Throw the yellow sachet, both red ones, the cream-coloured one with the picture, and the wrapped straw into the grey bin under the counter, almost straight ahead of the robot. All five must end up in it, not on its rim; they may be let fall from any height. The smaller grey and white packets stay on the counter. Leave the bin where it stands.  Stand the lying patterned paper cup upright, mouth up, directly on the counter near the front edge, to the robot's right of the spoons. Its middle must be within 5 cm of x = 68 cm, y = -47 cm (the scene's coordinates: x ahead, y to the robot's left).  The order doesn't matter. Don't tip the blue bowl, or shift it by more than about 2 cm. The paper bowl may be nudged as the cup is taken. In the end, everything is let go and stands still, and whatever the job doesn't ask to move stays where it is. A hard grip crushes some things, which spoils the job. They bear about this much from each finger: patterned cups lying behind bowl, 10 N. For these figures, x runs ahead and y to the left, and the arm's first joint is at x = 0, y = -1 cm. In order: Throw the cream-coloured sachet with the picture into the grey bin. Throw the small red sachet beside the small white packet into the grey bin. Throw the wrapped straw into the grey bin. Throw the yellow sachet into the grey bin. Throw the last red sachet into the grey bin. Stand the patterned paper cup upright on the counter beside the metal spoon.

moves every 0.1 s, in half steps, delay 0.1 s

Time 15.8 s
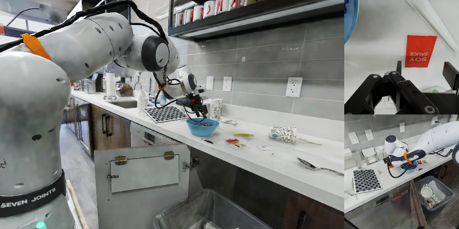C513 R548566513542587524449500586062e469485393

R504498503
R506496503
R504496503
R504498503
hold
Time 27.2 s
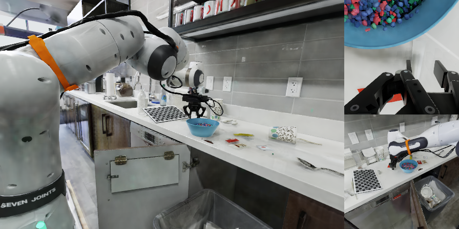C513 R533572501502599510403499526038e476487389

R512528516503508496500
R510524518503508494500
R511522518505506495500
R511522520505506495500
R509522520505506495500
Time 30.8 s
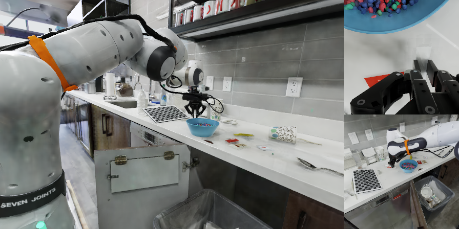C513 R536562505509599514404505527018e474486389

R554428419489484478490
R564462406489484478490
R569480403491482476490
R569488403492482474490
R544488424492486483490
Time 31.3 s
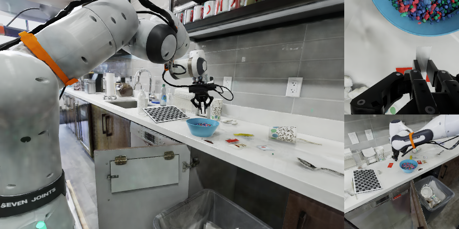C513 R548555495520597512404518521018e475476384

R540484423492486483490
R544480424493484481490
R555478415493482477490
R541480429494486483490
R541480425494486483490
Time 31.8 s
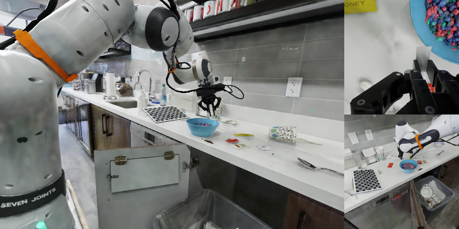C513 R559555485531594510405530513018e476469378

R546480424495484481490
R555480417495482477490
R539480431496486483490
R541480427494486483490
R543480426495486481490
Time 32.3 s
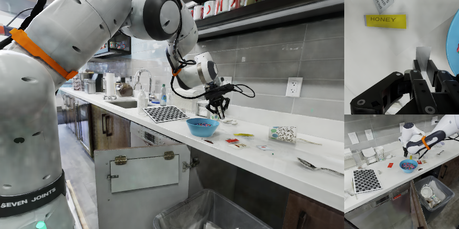C513 R569555475541590511409541506018e477464373

R552478419493484477490
R538480433494488483490
R541480429494486483490
R543480430494486483490
R554478421495484479490
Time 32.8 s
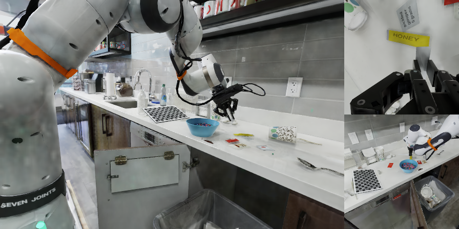C513 R580555464552585512415552498018e478462369

R538480435496486485490
R540480433496486483490
R543480432495486481490
R547478428495486479490
R537480439496490485490
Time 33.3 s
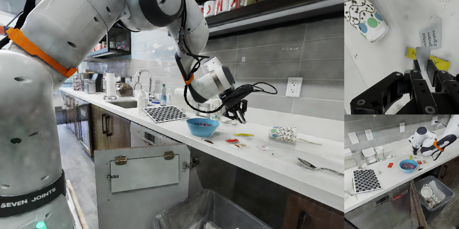C513 R590555455560579515421561491018e479461366

R530480446498492488490
R525480453499494490490
R522480459499494490490
R520480461501496490490
R517482466501496492490
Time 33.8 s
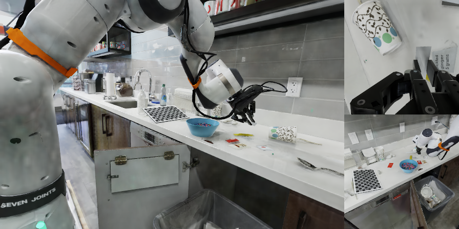C513 R597555447565574516427567484018e480461365

R513482470503498494490
R510484475503498494490
R509484477503498494490
R509486477
R511486477503500494490
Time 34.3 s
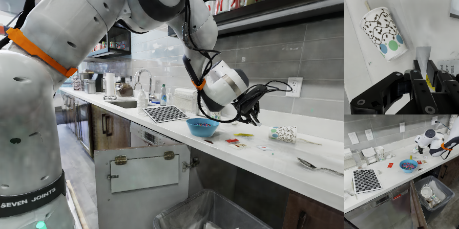C513 R600554443568571518431570482018e481461364

R507488483
R502488488
R499490492502500500490
R497490495
R497490495
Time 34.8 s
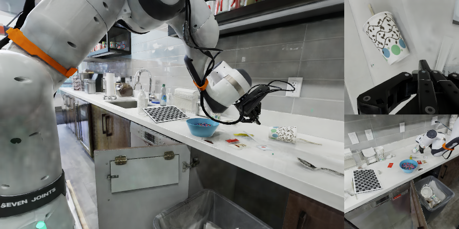C513 R602554441569570518432571482000e481461363

R500500500500500500500
hold
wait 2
R502506500506502513533
R502514500510504526533
R506520499514506539530
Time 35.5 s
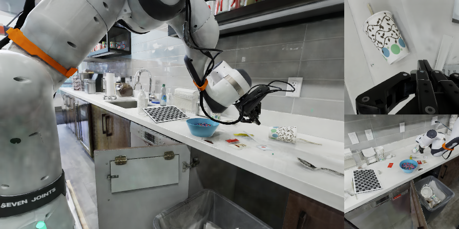C513 R601554442566573520429569485013e482461361

R509522495516506545520
R513520496516506545511
R514520500518504545500
R515522506518504545500
R515522510519504547500
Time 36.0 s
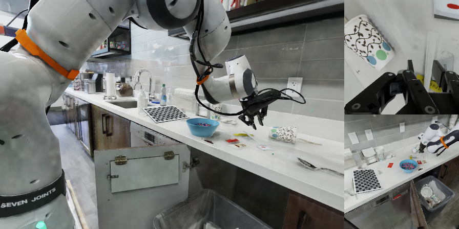C513 R601558440545586525412548495033e490465353

R515522510521504548500
R516520513521504548500
R516518513522504546500
R516518513524502546500
R514512514519500535500
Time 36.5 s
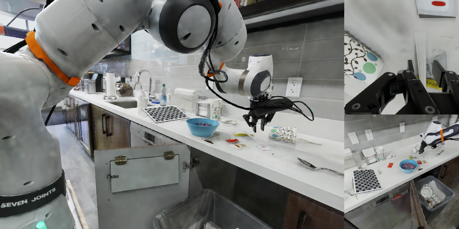C513 R602563440521592532402521504033e496475349

R514510512519500535500
R512510512521502537500
R510504514518500529500
R512498512515498518500
R510496512511498510500
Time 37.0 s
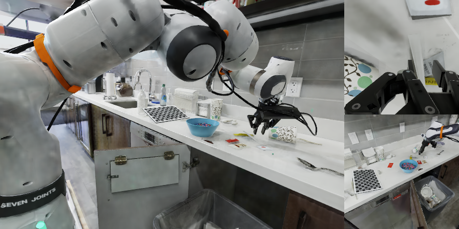C513 R603566441506592538400504508033e500484349

R504492511507496507500
R501488510505496505500
R501486508505496505500
R501488506504496503500
R502494500
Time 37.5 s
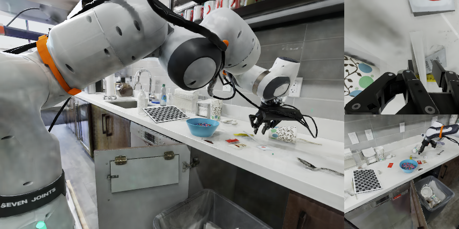C513 R603565442503591542400500507033e501488350

hold
hold
hold
hold
hold
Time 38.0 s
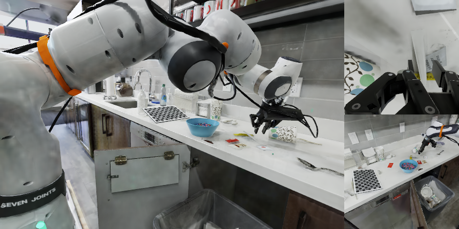C513 R604565442502591542400499506033e502490351

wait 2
R499520506
R499536510
R498548514
R502546512
R510542512
R515534508499500494500
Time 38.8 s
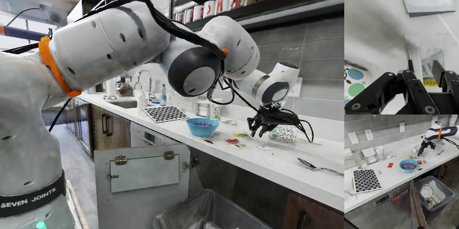C513 R601571444499591542400497505033e502492352

R517528507499502492500
R518524505499502492500
R516522502499502494500
R516522500499502494500
R516524498499502494500
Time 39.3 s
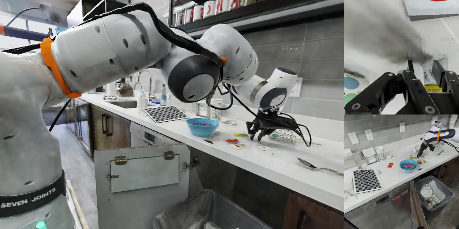C513 R602575445500591542400497505033e502495353

R514524498499502494500
R514522498499502494467
R512522498499502494467
R509522497499502496470
R505522497497500495480
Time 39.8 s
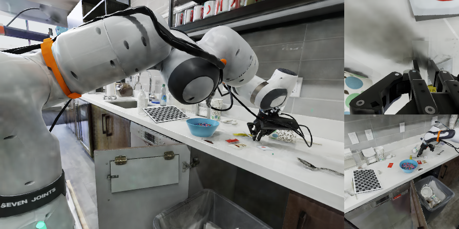C513 R603575446501590543400499506016e502496353

R503528494496500497489
R499532492496500499495
R499532492496500499495
R499532492496500499495
R499532492
R499532492
R499532492
R499532492
R499532492
R499532492
R499532492
R499532492
R499532492
R499532492
R499532492
R499532492
R499532492
R499532492
R499532492
R499532492
R499532492
R499514496
R500496500
R498488500496500499514
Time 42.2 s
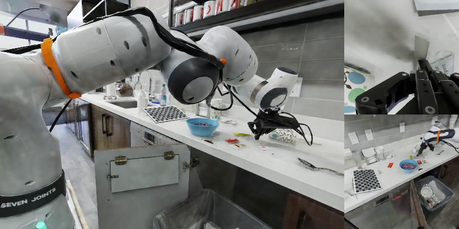C513 R603574446502590544400500506005e502495353

R498480500496500499507
R499458482496500499528
R499432464496502499518
R500434462496502499518
R493448467496500501509
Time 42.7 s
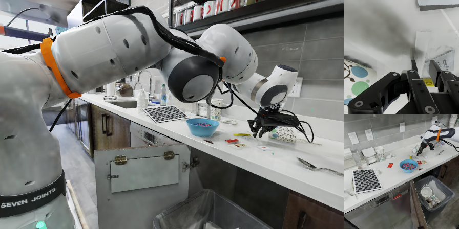C513 R605569445504590544400501506033e502494353

R485468476
R482484485
R483490489
R485488490
R488486488
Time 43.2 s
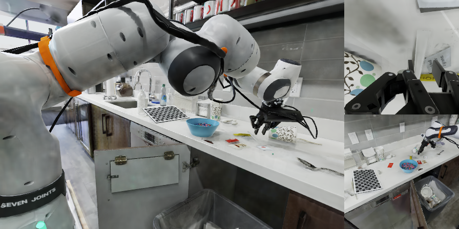C513 R605566444503590543400501506033e502491352

R489488490
R493494495
R494498499
R498502502
R499504504
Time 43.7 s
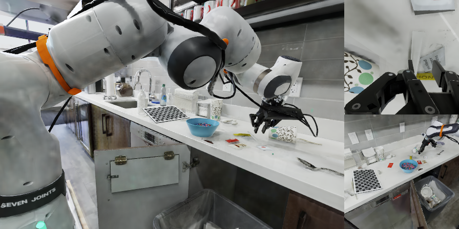C513 R603565442502591542400500505033e501488350

R504504503
R506502503
R506500503
R506500503
R506500503
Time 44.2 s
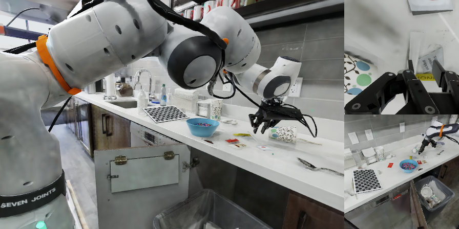C513 R602565442502591542400500505033e501487350

R506500503
R506500503
R499502496496516501489
R491502491491532505489
R484504485487544506492
R475504480483548506500
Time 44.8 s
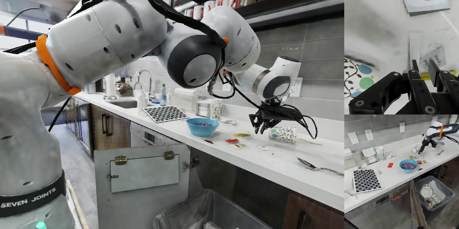C513 R603565442503591541401497514022e501486350

R469502475481550505500
R468500471481552505500
R466500469479552505500
R467502467479552505500
R467502467479552505500
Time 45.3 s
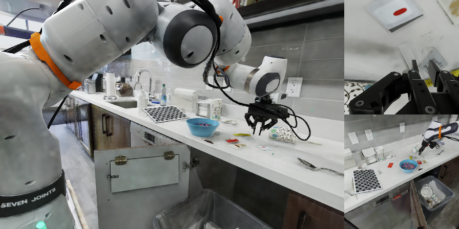C513 R599566439509595530413493549022e497478352

R467502467481552505500
R468502469481552505500
R468502469481552505500
R468504469481548505500
R468504471481542505500
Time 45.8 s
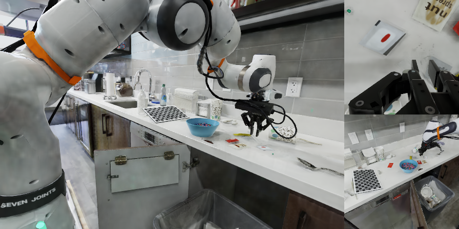C513 R595566436512598519435493575022e493472356

R470502471481536505500
R472502472481532505500
R472502474483532506500
R472502474483532506500
R477502478485522504500
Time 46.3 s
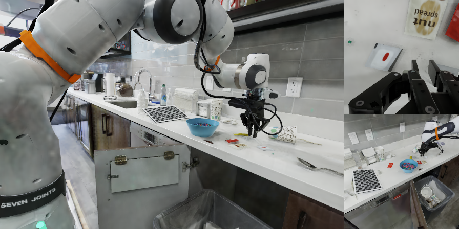C513 R591567433510599510454496589022e490470359

R482500483488512502500
R486500486490504501500
R490500488492500501500
R490502488492500501500
R489502490492498499500
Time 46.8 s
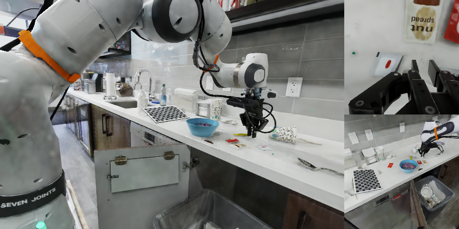C513 R590567432509599507460498591022e489469360

R491500493494498499500
R492500497
R492500497
R497500495
hold
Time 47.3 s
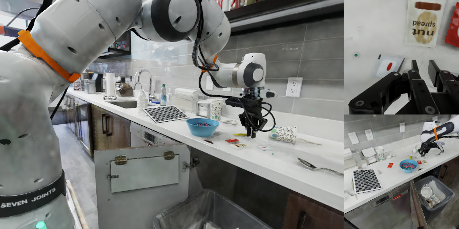C513 R589567431510599504459500591022e489469360

hold
hold
hold
hold
R499522504500504500500
R499544506500508500500
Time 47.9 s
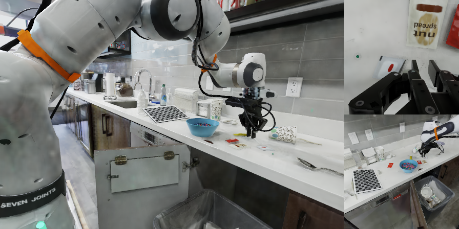C513 R589567430509599504459501591022e489468360

R501556506502508500500
R505560509
R510550512
R512538512
R514524512
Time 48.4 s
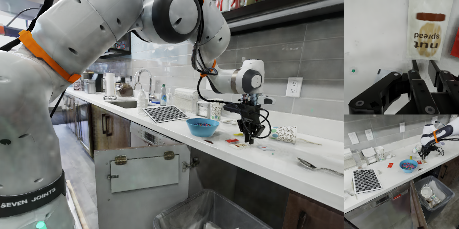C513 R587575429508600503462501593022e489470360

R514516512
R493512505503496496500
R474510498503492496500
R453510489500490498500
R435504478500488502500
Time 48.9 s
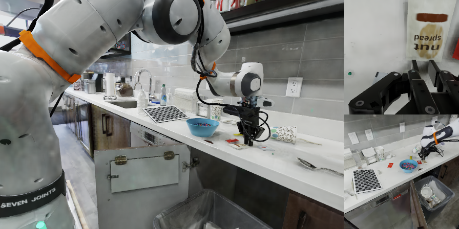C513 R586576430509599503461500592022e489469360

R422504468499486504500
R419506462499484504500
R417506457499482504500
R416506455499482504500
R416506455501480504500
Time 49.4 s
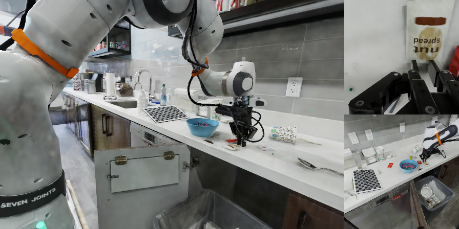C513 R575575425509600503456502590022e483460357

R416506455501480504500
R416508453501480504500
R420508456501480504500
R436508466501484504500
R444508469501486504500
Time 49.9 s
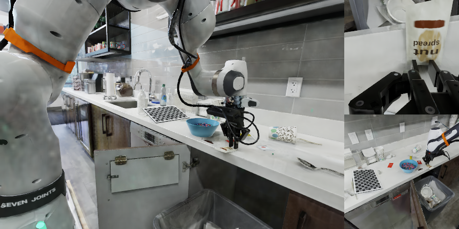C513 R564575418508600503448502586022e478452353

R449508474501486504500
R455508477501488504500
R459508480503488505500
R466508485503490505500
R471496490503492505500
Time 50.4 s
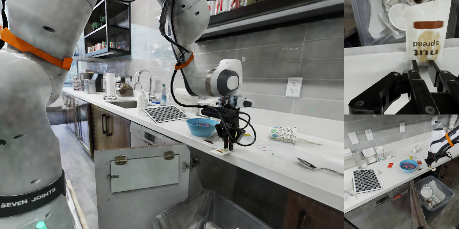C513 R558575414508600502445503583022e474448350

R477484493503492505500
R482484497503494505500
R486484502505494505500
R489488504506494503500
R491490505506494503500
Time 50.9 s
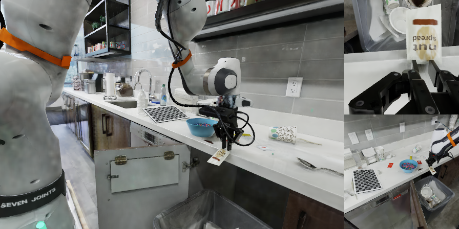C513 R556574413507600502444503583022e472446349

R493490505504496503500
R497490508506496503500
R499490508504496503500
R499494504
hold
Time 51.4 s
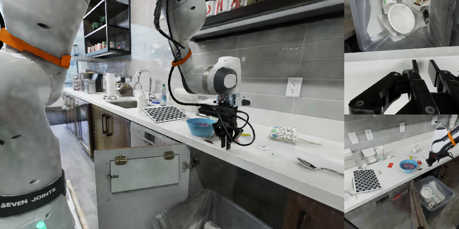C513 R555573413506600504442500582022e472445349

hold
hold
hold
R513488522498508502532
R528476545497516504532
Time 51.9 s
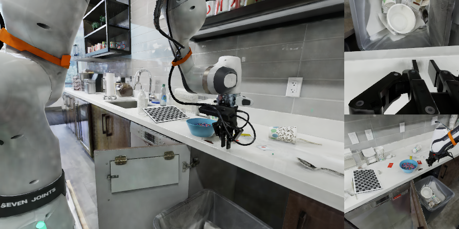C513 R555573413506600504442500581025e472446349

R539468562497522506528
R550474582497528506519
R555486591497530506510
R558500587497530506500
R551512568497524504500
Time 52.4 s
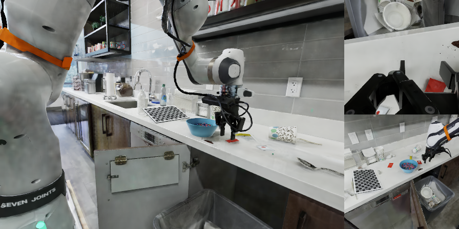C513 R560565424503600502452499588054e474449352

R548520558497522504500
R545520549495520503500
R542518547496520501500
R538516544496518501500
R533516539496516499500
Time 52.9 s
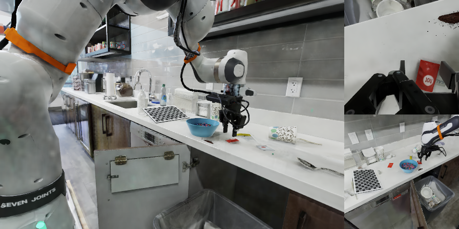C513 R565565431501600502459499591054e479455357

R529516535496514499500
R528516530496514499500
R526516528496514499500
R526516526496512499500
R525516524496512499500
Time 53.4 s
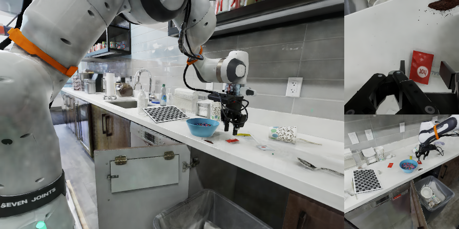C513 R567565436500600501464499593054e481459360

R522516517496510499500
R518516513496510499500
R515516510496508499500
R513516508496508499500
R513516508496508497500
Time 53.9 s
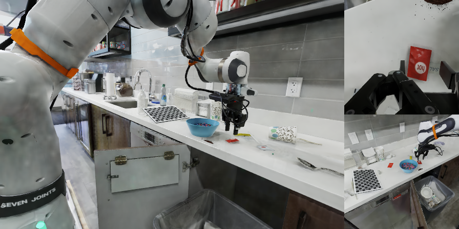C513 R569565437499600501465499594054e483462362

R511516508496506497500
R507512507
R506506503
R504500499
R505496495
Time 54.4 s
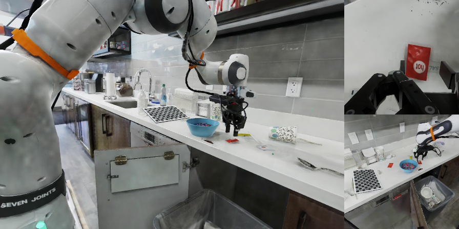C513 R570568439500600500468500595054e483464364

R503496494
R501498494
R499498496
R499500496
R497500495
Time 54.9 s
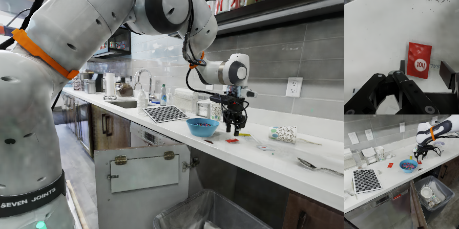C513 R570567439500600500468500595054e483464364

R496500497
R496500497
R496500497
R494514499
R494526499
R494534499502502500500
R498536502
